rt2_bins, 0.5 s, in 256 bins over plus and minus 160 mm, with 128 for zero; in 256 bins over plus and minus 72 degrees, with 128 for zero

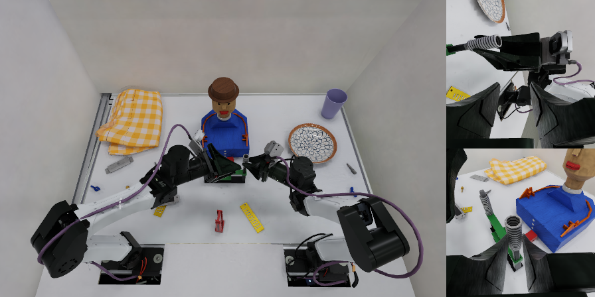R 292 -79 156, 51 86 -2, 86 -51 0, 20. L 234 -31 220, 47 -86 -22, -18 -34 92, 47. Camera -139 -17 935, 53 2 -85, 1 -100 -2

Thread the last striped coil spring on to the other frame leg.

0 128 128 111 128 128 128 255 128 128 128 128 128 128 128
